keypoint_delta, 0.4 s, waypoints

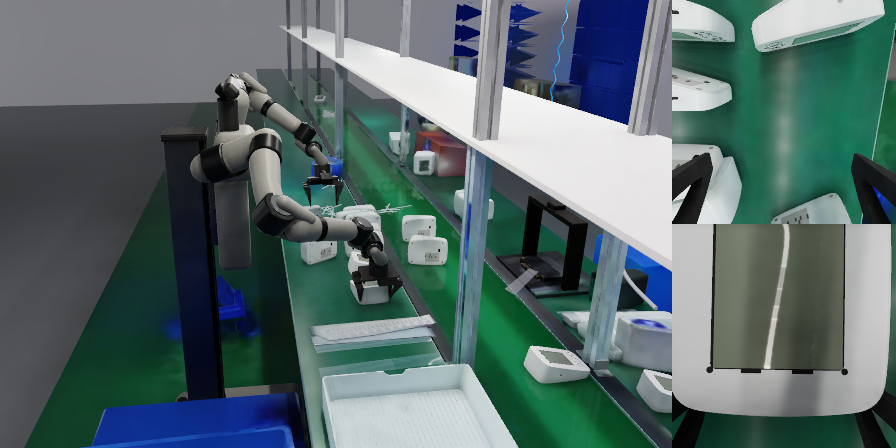R 114 795 1568, -5 97 23, 97 0 23, 88. L -43 648 1997, 4 98 -20, -99 0 -17, 90. Camera 820, 0 34 94, 100 0 0

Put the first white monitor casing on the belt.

R500490501508500501492500495 L500500500496500499505500500
